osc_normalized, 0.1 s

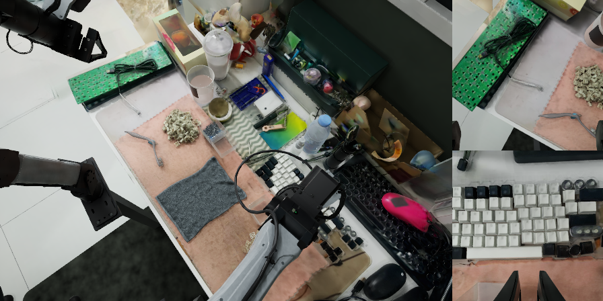R 446 -136 119, 44 2 -90, 3 -100 0, 15. L 200 417 308, 38 26 -89, 55 -84 -1, 98. Camera 225 -132 785, 20 31 -93, 84 -55 0

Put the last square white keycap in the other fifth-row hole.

done
